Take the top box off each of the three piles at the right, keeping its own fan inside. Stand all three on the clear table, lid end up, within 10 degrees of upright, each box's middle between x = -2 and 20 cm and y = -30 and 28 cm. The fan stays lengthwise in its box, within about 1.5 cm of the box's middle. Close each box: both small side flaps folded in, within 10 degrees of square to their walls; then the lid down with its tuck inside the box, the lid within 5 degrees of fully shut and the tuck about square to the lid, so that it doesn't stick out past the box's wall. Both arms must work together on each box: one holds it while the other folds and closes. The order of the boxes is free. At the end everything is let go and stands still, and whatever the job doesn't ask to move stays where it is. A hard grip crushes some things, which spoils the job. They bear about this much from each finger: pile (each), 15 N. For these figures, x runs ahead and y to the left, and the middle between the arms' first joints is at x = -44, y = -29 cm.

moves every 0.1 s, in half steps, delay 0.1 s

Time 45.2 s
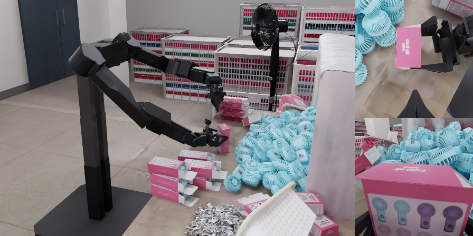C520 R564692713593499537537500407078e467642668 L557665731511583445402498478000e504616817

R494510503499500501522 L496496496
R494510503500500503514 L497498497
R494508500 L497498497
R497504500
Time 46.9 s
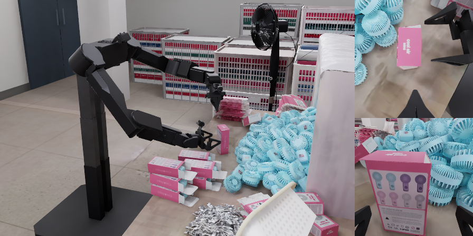C520 R552693704593511535535502406098e456646647 L556665731511582444402498478000e503616818

R459440471507504527500
R467442448505508527500
R471440458505506527500e469480437
R477432464505504524500e477476447
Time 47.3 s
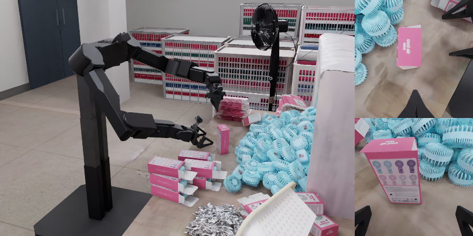C520 R543690698588536530528511405098e450643634 L556665731511582444402498478000e503616818

R480434461505508524500
R477444455502508527500
R484440456502506524500
R488442455502506524500
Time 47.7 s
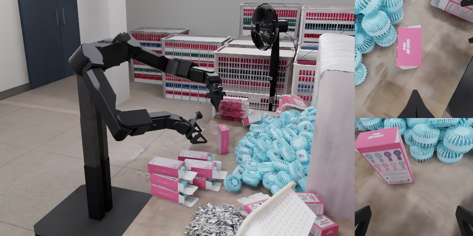C520 R535684690578556527520518404098e446639625 L556665731511582444402498478000e503616818

R489448451500508525500
R492452448500508525500
R496454446500508525500
R498458442499510527500
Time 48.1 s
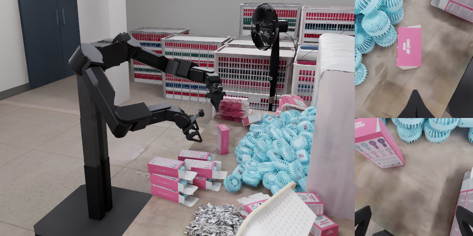C520 R529680682563574524510522403098e446631619 L556665731511582444402498478000e503616818

R502460438500510525500e502462477
R505462438500510525500e503464480
R506472433500512528500
R513474426498512528500
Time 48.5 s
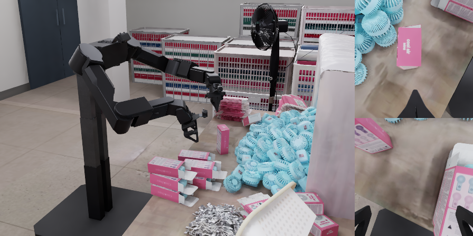C520 R525676673543587522501524403098e447624615 L556665731511582444402498478000e503616818

R517474419496514530500
R516480421496514530500
R512484425496514530500
R507488426496512533500
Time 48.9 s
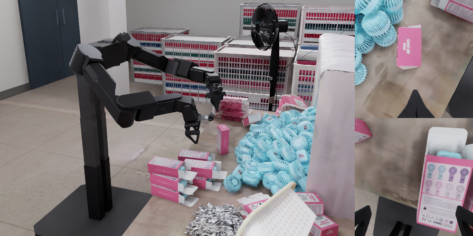C520 R525674662522596520489523403098e450616613 L556665731511582444402498478000e503616818

R510492435498512528500
R516494440496512521500
R512514473497506511500
R515524496
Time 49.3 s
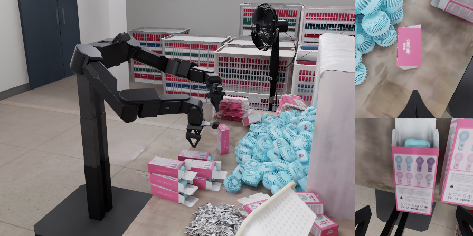C520 R524675650503598518479518404098e453611613 L556665731511582444402498478000e503616818

R510526507e516496512
R504522504e511492508
R504516496
R511506497
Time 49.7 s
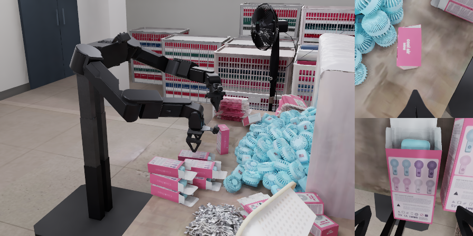C520 R524680651502598517479517404098e455611615 L556665731511582444402498478000e503616818

R511508503
R509510503
R506514503
R503518503
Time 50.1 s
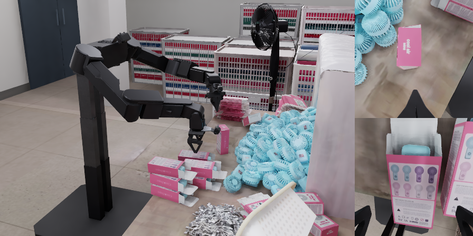C520 R525681651503598517479517404098e455611616 L556665731511582444402498478000e503616818

R503516500e510496507
R504508501e509492506
R506498494
R513488496
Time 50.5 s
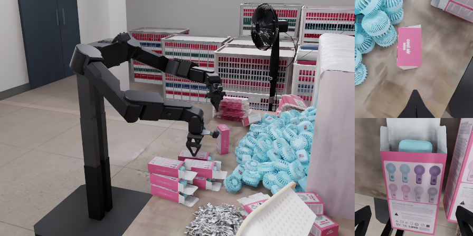C520 R524685652502598518479518404098e456612617 L556665731511582444402498478000e503616818

R514488497
R514488497
R511488497
R507492498
R504496499
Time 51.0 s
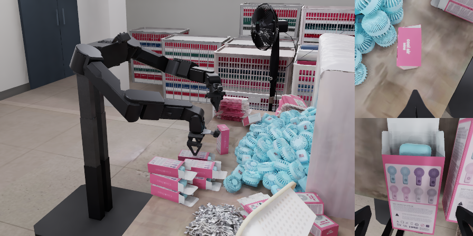C520 R525684652502598517479517404098e456612617 L556665731511582444402498478000e503616818

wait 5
R501506504500500500495
R504510507500500500495
R504514510501500501494
R502516510
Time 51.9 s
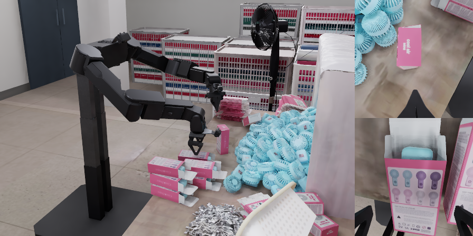C520 R526684652503598517479518404094e457611618 L556665731511582444402498478000e503616818

R499516504
R496512501
R493512502
R493512502
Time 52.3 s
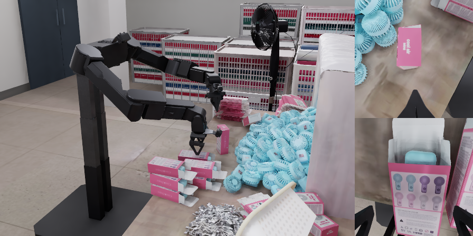C520 R528685653503598517479518404092e458612619 L556665731511582444402498478000e503616818

R493510502
R492510503
R493510502
R496506501
hold
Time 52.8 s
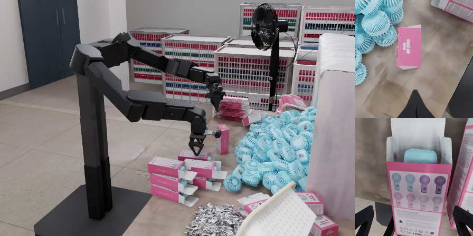C520 R527686653503598518478518404092e458612619 L556665731511582444402498478000e503616818

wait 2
R497506500
R497512500
R497516503
R499518504
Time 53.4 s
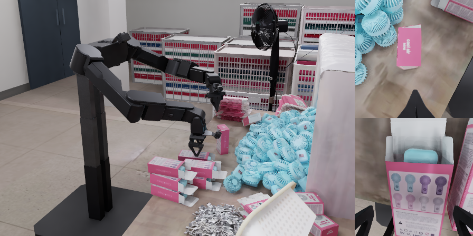C520 R527687653503598518478518404092e458613619 L556665731511582444402498478000e503616818

R500516508
R502514510
R502516507
R501516504
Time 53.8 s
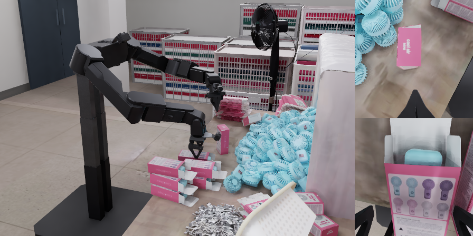C520 R527690655503598518478518404092e458615620 L556665731511582444402498478000e503616818

R499514504
R500518508
R499522513
R500500500
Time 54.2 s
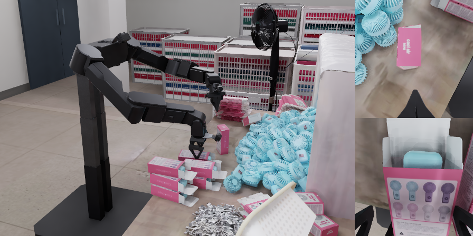C520 R527691654503598518478518404092e459615621 L556665731511582444402498478000e503616818

R500500500500500500500
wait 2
R499500496
R497498494500498500500
R497498494
R500498497
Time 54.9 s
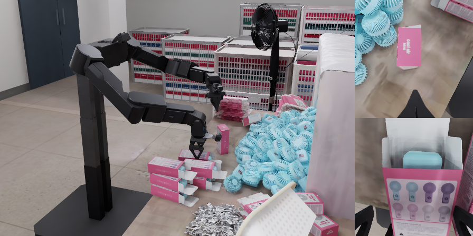C520 R527691654503598518478518404092e459615621 L556665731511582444402498478000e503616818

hold
R500498497
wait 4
R501490496
R500484494
R500486492
R501488493
R503490494
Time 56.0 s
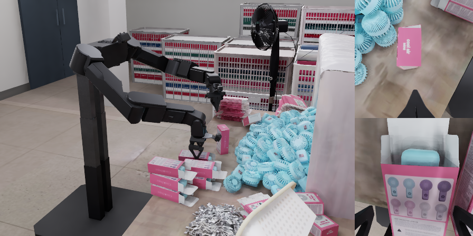C520 R527690654503598518478518404092e458615621 L556665731511582444402498478000e503616818

R503490494
R503490494
R503490494
R504490496
R504492499
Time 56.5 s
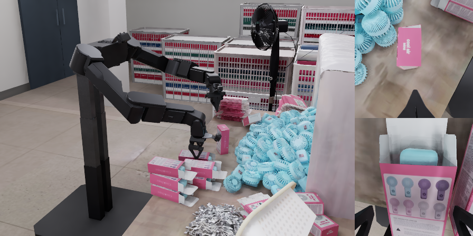C520 R527690654503598518478518404092e458615620 L556665731511582444402498478000e503616818

R503494500
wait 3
R500504500
R499512501
R496518501499498501500
R494520503
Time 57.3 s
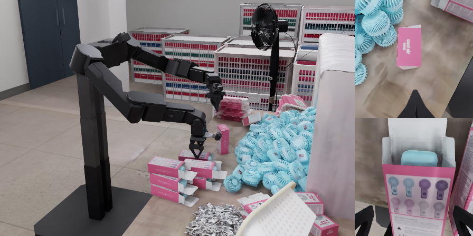C520 R527689654504598518479518404092e458614620 L556665731511582444402498478000e503616818

R496522504
R496528501
R493532502
R492532506
